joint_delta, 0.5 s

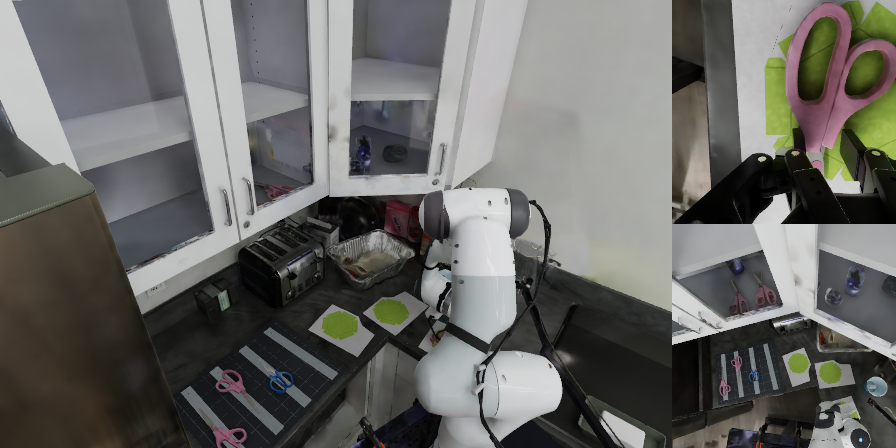R joints -33 37 -11 -137 38 171 80, 291 -353 19, 0 0 -100, 33 -95 0, 33. Camera -211 460 1067, 71 -46 -54, -55 -84 0

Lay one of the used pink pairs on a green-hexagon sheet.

R492502507499503506494519
